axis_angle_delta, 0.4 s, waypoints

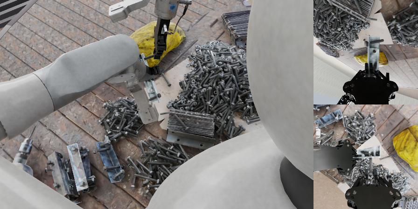R 509 -1 257, 0 16 -99, 97 -25 -4, 14. L 474 31 196, 38 -41 -83, 20 91 -35, 3. Camera -12 181 811, 52 -18 -83, -33 -94 0

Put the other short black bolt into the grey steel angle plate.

right position: 0.4 1.4 -0.6; rotation: 0.46 0.39 0.80 0.3; gripper: 0.0
left position: 0.0 0.0 0.0; gripper: 0.0
